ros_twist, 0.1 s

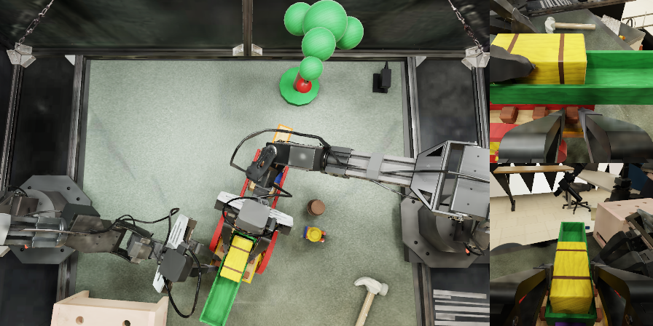R -65 12 153, -88 32 -35, 34 94 1, 41. L -89 63 103, -30 -82 -49, -94 34 -1, 11. Camera 14 -3 861, 15 1 -99, 1 -100 0

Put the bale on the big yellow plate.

right_twist: {linear: {x: -0.006, y: -0.003, z: -0.017}, angular: {x: 0.00, y: 0.00, z: 0.00}}
right_gripper: {position: 0.000}
left_twist: {linear: {x: 0.000, y: 0.000, z: 0.000}, angular: {x: 0.00, y: 0.00, z: 0.00}}
left_gripper: {position: 0.000}
